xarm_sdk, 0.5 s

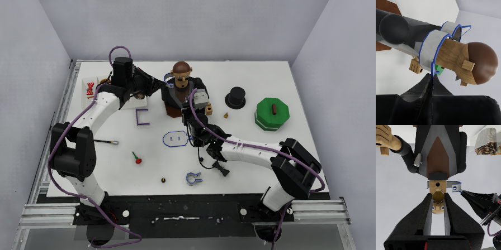R 357 -15 193, 97 20 -14, -20 98 0, 17. L 456 86 211, 66 -59 -47, 34 -33 88, 3. Camera -170 17 962, 50 -3 -87, -2 -100 3
right.set_servo_cartesian([356.7, -14.8, 193.4, 179.0, 82.1, -169.5])
right.set_gripper_position(155)
left.set_servo_cartesian([455.7, 86.2, 211.0, 118.3, -1.1, 47.5])
left.set_gripper_position(23)

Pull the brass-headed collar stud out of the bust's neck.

right.set_servo_cartesian([356.7, -14.8, 193.4, 179.7, 82.1, -168.8])
right.set_gripper_position(0)
left.set_servo_cartesian([460.0, 79.5, 211.9, 118.3, -1.3, 43.1])
left.set_gripper_position(0)
